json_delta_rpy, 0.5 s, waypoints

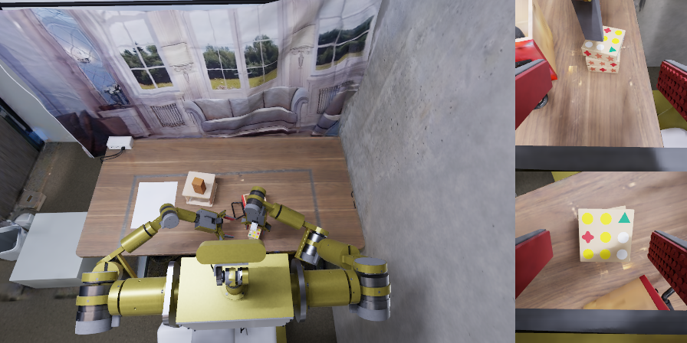R 362 -73 94, -9 3 -100, 33 94 0, 77. L 367 36 120, -2 -77 -64, -100 4 -2, 82. Camera -148 -44 1482, 52 -3 -85, -5 -100 1

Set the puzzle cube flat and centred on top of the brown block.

{"right": {"position": {"x": 28.7, "y": -89.6, "z": 46.6}, "rotation": {"roll": 0.6, "pitch": -1.3, "yaw": -2.0}, "grip": 0.94}, "left": {"position": {"x": 6.1, "y": -72.4, "z": 1.3}, "rotation": {"roll": 24.5, "pitch": -0.7, "yaw": -16.8}}}
